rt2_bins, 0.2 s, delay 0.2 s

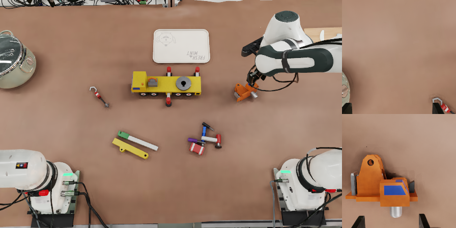R 403 -375 122, -12 -5 -99, 51 -86 -2, 63. L 621 510 371, 1 3 -100, -20 -98 -3, 89. Camera -86 10 1033, 35 1 -94, -1 -100 -1

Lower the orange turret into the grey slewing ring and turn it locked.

0 127 128 114 128 128 128 74 128 128 128 128 128 128 0
